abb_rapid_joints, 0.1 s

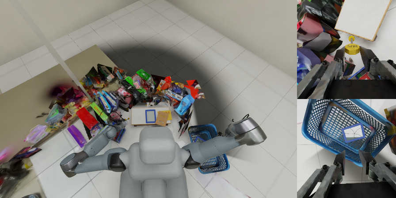R joints -76 -51 -28 112 -18 28 2, 164 -569 383, 0 0 -100, 76 65 0, 30. L joints 77 -19 -6 -117 -10 25 11, 410 261 254, 60 -27 -76, -79 -39 -48, 30. Camera -85 35 1647, 47 -1 -88, -3 -100 -1
T_ROB_R: MoveAbsJ [-76.3,-50.8,-28.1,111.7,-18.4,28.0,1.7], vmax, fine, tool0;
T_ROB_R: g_MoveTo 30.2;
T_ROB_L: MoveAbsJ [77.0,-18.9,-5.7,-116.6,-10.1,25.1,10.7], vmax, fine, tool0;
T_ROB_L: g_MoveTo 29.8;

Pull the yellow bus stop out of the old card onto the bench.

T_ROB_R: MoveAbsJ [-76.4,-50.9,-28.1,111.7,-18.4,27.9,1.8], vmax, fine, tool0;
T_ROB_R: g_MoveTo 30.6;
T_ROB_L: MoveAbsJ [81.7,-24.3,-6.6,-114.7,-12.3,19.6,2.9], vmax, fine, tool0;
T_ROB_L: g_MoveTo 25.4;
